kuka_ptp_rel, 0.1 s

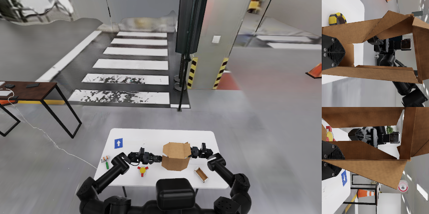R joints -45 -47 71 -69 -65 -29 63, 472 -94 254, 8 100 0, 100 -8 0, 4. L joints -28 56 -48 -103 44 -2 -47, 399 41 245, 7 -97 -23, -100 -8 0, 0. Camera -52 58 1299, 70 1 -71, 3 -100 2

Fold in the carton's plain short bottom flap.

R: GRIP(0.0)
L: PTP_REL {A1 1.56, A2 1.51, A3 0.05, A4 -1.08, A5 -0.04, A6 -1.43, A7 0.63}
